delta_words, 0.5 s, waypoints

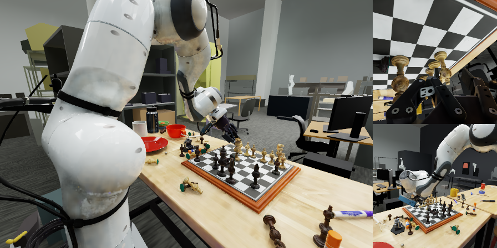R 266 292 746, 63 76 -17, 47 -20 86, 46. Camera 370, 0 25 97, 100 0 0

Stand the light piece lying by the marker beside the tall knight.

R left 44 up 102 near 54 tipaway 6 ccw 1 tipleft 15 close 1
